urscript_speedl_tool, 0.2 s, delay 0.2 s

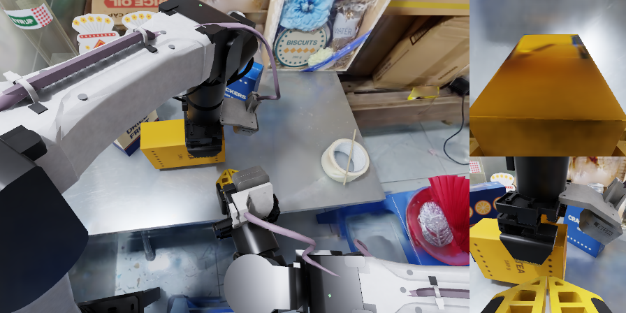R 25 383 138, -33 17 93, 94 -2 34, 0. L -26 436 245, -6 100 4, 12 4 -99, 56. Camera 551, 8 91 41, 100 -9 0

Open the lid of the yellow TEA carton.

speedl(in_tool([0.000, 0.000, 0.000, 0.00, 0.00, 0.00]), a=5) # right
rq_move(255) # right
speedl(in_tool([0.003, 0.011, -0.060, 0.06, 0.63, -0.14]), a=5) # left
rq_move(131) # left
